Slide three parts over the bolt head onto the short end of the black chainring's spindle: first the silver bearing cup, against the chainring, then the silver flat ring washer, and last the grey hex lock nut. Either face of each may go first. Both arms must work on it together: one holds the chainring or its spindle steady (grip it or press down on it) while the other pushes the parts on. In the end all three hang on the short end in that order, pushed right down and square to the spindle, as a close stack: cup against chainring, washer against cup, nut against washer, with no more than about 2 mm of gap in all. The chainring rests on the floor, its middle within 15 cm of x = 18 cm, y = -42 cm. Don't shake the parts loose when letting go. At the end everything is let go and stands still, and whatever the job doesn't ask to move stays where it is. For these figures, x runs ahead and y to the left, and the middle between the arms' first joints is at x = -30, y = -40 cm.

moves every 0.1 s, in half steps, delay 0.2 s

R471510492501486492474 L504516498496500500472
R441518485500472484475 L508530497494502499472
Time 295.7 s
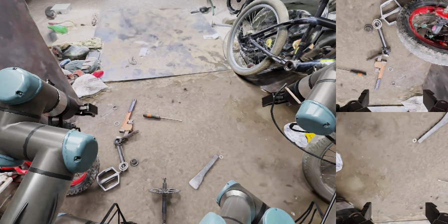C548 R604624371498587550400501493088 L421624357494587549401499489088

R389536471500448470474 L519562494486502500472
R346550459499428458490 L527588491480504500490
R320558452500416452488 L533606490476504499485
R311560447500410450500 L536618488474506499500
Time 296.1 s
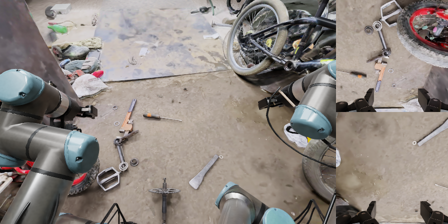C548 R597626370498587549402507483068 L422627356494588547401499489068

R311560447500410450500 L538624486472506499500
R315558448502412450500 L538628486472506499500
R315558446502412450500 L538628486472506499500
R315560444502410450500 L538628486472506499500
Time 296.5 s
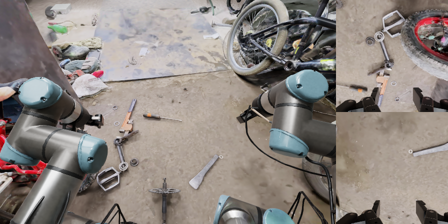C548 R575633364498588548418526450062 L426641355496593538400499492060

R312564435500406448500 L540628487472506499500
R312568425500400446500 L540628487472506499500
R310574405499392439500 L540628487472506499500
R312578389499384437500 L540628487472506499500
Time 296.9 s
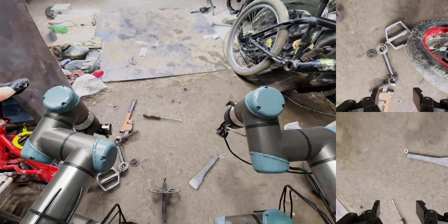C548 R553640358499588548449540424062 L430656353497596526400499494060

R321582366500378434500 L538628486472506499500
R329584349500374432500 L538628486472508499500
R347586329500370432500 L536624486474506497500
R363586316498370431500 L534622488474506497500
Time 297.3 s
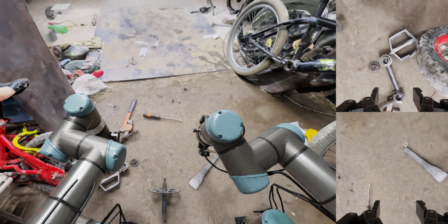C548 R530650345499589546501546411062 L435671352498599515400499497060

R380586304498370431500 L529618489478506497500
R395586296498372431500 L525614491482504498500
R406586291498372433500 L517608492488504499500
R411586288498372433500 L513602495492502499500
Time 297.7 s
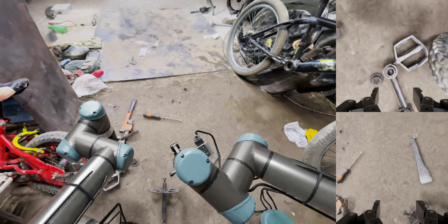C548 R513660324499589545558537428062 L439686350500600505400500499060

R419594305497380437500 L506596497
R425602322499386441500 L504592498
R446598381499416458500 L502580498
R464592433499444472500 L502568498
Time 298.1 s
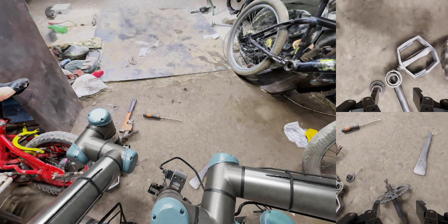C548 R501671300501590544594515469062 L441698350500600501400500500060

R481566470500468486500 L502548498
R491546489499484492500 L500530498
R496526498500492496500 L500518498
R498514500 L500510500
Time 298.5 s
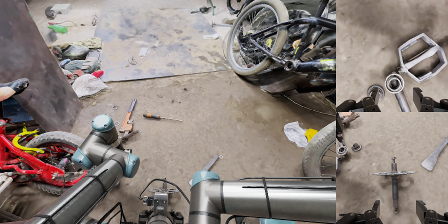C548 R496681289501590544600501496062 L441707350500600500400500501060

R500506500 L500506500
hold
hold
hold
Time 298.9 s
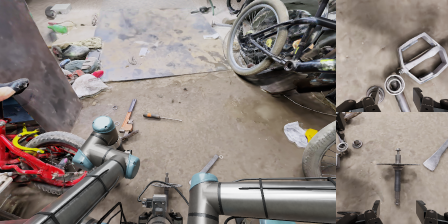C548 R496683289501590544600500499062 L441708350500600500400500501060

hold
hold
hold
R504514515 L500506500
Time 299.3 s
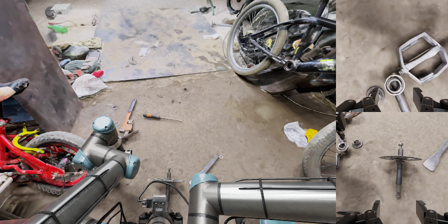C548 R496684289501590544600500499062 L441709350500600500400500501060

R507526529500502502500 L500516502
R513552558500504502500 L500532504
R520574583500506502500 L500546504
R524592600498508500500 L499554506
R529602612498508500500 L499558506
R527610614498508500500 L500554504
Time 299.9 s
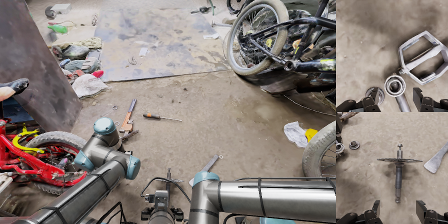C548 R497689294501590544600500498062 L441712350500600500400500501060

R525616614500506500500 L500548504
R516622603 L500542502
R507626590 L500536500
R503616573 L500532500
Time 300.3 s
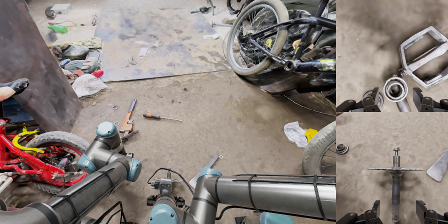C548 R500702308502590544600500495062 L441718351500600500400500501060

R501604559 L500530500
R501580542 L500526500
R500562532 L500522500
R502540520 L500514500
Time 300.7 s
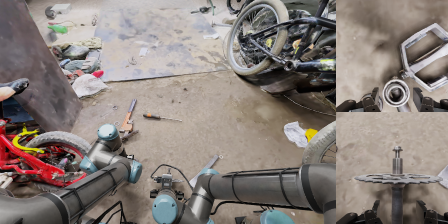C548 R500716317503590544600500494062 L441722351500600500400500501060

R501524512 L500508500
R501514506 L500504500
R500506504
R500504502
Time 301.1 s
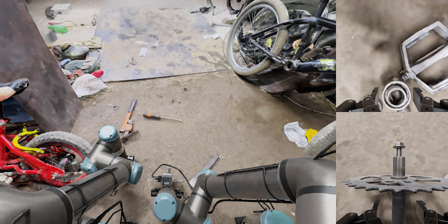C548 R501722320503590544600500494062 L441724351500600500400500501060

hold
hold
hold
hold
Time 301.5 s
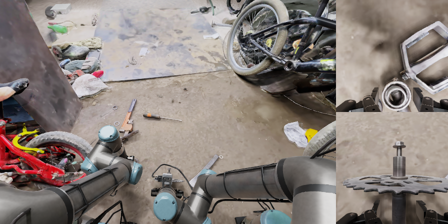C548 R501722321503590544600500494062 L441725351500600500400500501060

hold
R500500500500502500460 L500500500500502500460
R500500500500502500460 L500500500500502500460
R500500500500502500460 L500500500500502500460
hold
R500498500500500500460 L500500500500500500460
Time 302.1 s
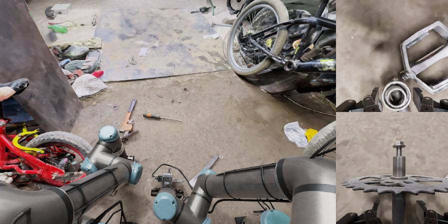C548 R501723321503590544600500493055 L441725351500600500400500501054

R500498500500500500466 L500500500500500500460
R500498500500498500478 L500500500500500500460
R500498500500498500478
R500492500500498500478 L500482500
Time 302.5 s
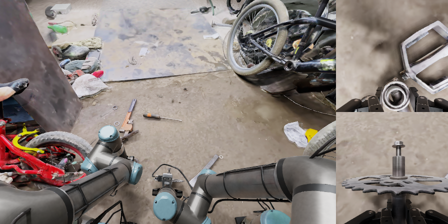C548 R501723321503590544600500493023 L441725351500600500400500501048

R500484500 L500462500
R503476523500492502490 L502424502498498500490
R507468543498484502490 L505390509498496498490
R513472578498470502490 L528382534486474486490
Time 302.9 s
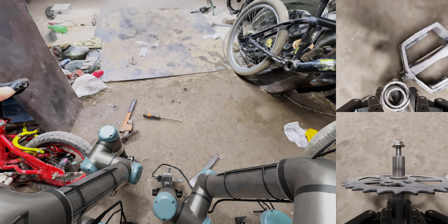C548 R501722321503590544600500494023 L441723350500600500400500501048

R518478605498458502490 L552384557473452475490
R521486623500450500490 L577410582458432465490
R524492634500444500490 L593434600446416459490
R526494638500440500490 L604454611434410460490
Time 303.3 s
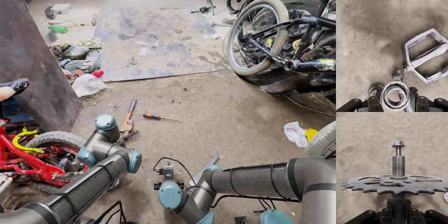C548 R502719328498590543600500505023 L444710354505600495400505493048

R530498639500438500490 L609466618428406463490
R532502637500436500490 L610472622419406468490
R534504633500434500490 L612476624413408471490
R537506631502432502490 L612476626406414477490
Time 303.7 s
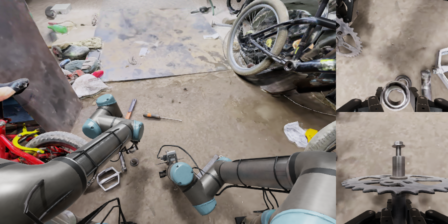C548 R505718345488591540596500529023 L456704366527593476411514456048

R539506630502430502490 L612476626402418480490
R537506629503430504490 L612478626397424486490
R539506628503430504490 L612478626393430489490
R530512600503446504490 L615494600400442494490
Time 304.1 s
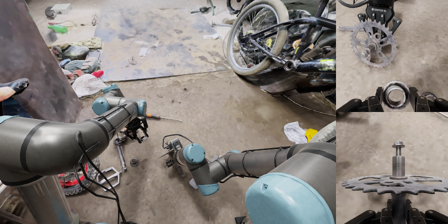C548 R509719360477591535584500554023 L470701380549576457435499424048

R523516573504460502490 L618510577408452495490
R515518544502476502490 L605528535434466498490
R507518525502488502490 L594540503456480499490
R503516512 L574542485476488499490
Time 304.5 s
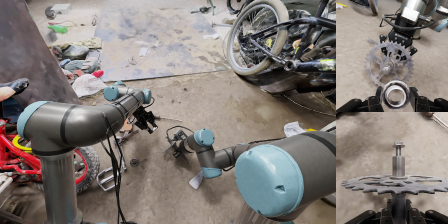C548 R513720373468590529568501573023 L483700393564553444455467417048

R501512508 L557538475488494501490
R500508504 L539530478494498499490
R500504502 L524518485
L513510491
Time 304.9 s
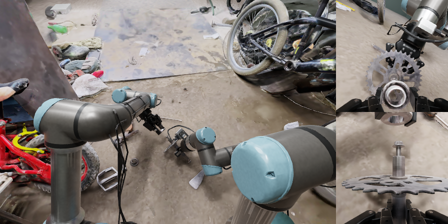C548 R514722375466590528565501576023 L493704392568545442461456420048

L507506495
L502504496
hold
hold
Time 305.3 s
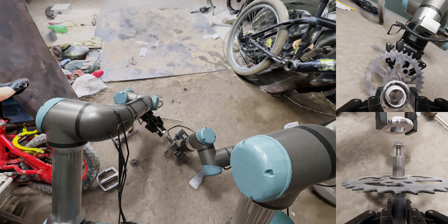C548 R514722375466590529565501576023 L495706391568544442460455420048

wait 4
L502500500
L504500498
L508500497
L513500495502498500490
L515502494
L515502492
L517502490
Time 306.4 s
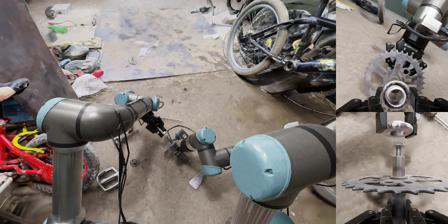C548 R514722375466590529565501576023 L496707390568544442461455420048

L516504488
L518504488
L516506488
L518506486
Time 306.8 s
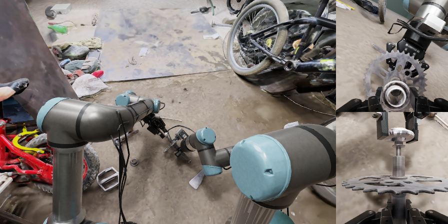C548 R514722375466590529565501576023 L498708389569544442461455420048

L520508484
L524510481
L527512479
L529514477
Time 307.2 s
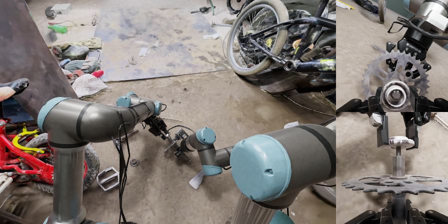C548 R514722375466590529565501576023 L500709387569544442461455419048

L529514475
L529514475
L529514475
L524510481
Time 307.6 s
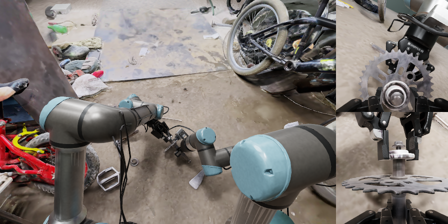C548 R514722375466590529565501576023 L504711385569544442461455419048

L520508484
L515504490
L511502491
L507500495
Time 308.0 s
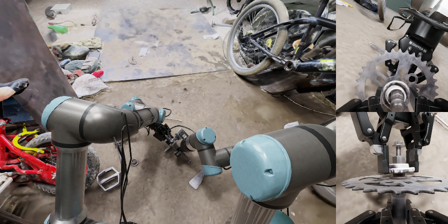C548 R514722375466590529565501576023 L507713382569544442461455419048

L504498497
L502496500
L502496500
L500496500
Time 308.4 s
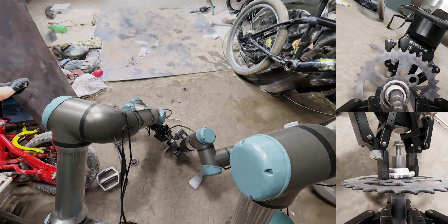C548 R514722375466590529565501576023 L508714381569544442461455419048

hold
hold
hold
hold
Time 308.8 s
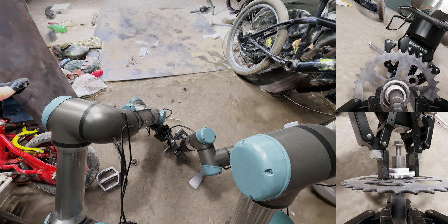C548 R514722375466590529565501576023 L508713381569544442461456419048

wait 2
L500500500500500500514
L500500500500500500512
L486492512500500500512
L473484523500500500512
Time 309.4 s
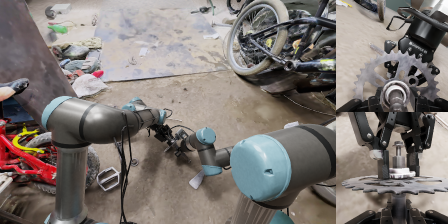C548 R514722375466590529565501576023 L508713381569544443461456419048

L448468546500500500509
L426454564
L408446578
L395440586500500502500
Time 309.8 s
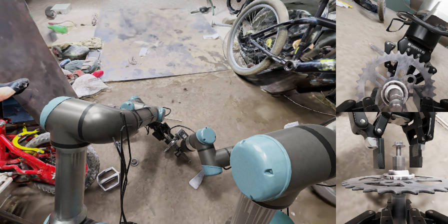C548 R514722375466590529565501576023 L505711384569544443461456419060

L372444593509500513500
L349452597517500522500
L319470599533500540500
L295488598546500556500
